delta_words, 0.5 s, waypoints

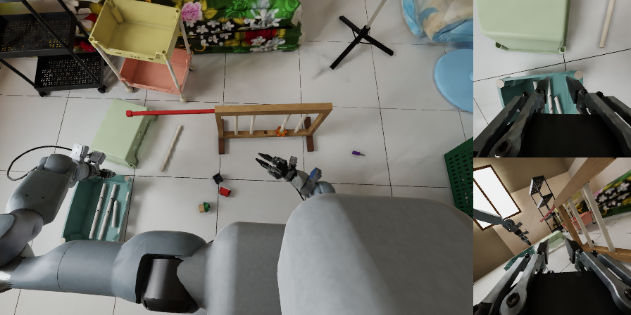R 96 1006 290, -87 -11 48, 38 46 80, 33. L -532 1060 234, 6 98 17, 97 -2 -23, 34. Camera 1201, 0 96 28, 100 0 0

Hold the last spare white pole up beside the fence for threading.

R left 53 up 15 tipnear 1 ccw 4 tipleft 8 open 1 L right 60 down 3 away 47 tipaway 6 cw 5 tipright 4 close 1
